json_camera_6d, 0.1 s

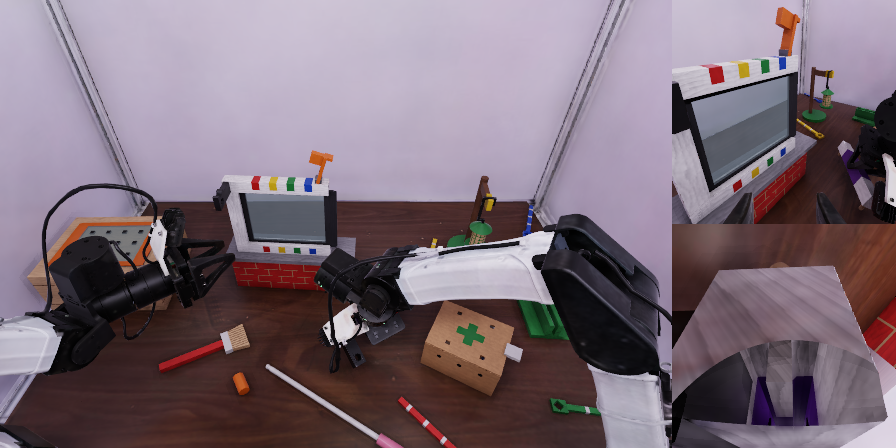R 74 174 743, 8 31 95, -46 -83 31, 22. L -190 48 637, 80 -37 47, 60 50 -62, 38. Camera 663, -1 -77 -64
{"right": {"position": [0.074, 0.174, 0.743], "rotation": [-0.884, 0.461, -0.076, -0.460, -0.831, 0.312], "gripper": 0.022}, "left": {"position": [-0.190, 0.048, 0.637], "rotation": [0.006, -0.779, -0.626, 0.598, 0.505, -0.623], "gripper": 0.038}}

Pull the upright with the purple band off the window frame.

{"right": {"position": [0.090, 0.189, 0.755], "rotation": [-0.852, 0.522, -0.027, -0.497, -0.794, 0.349], "gripper": 0.012}, "left": {"position": [-0.190, 0.048, 0.637], "rotation": [0.005, -0.779, -0.627, 0.598, 0.505, -0.622], "gripper": 0.039}}
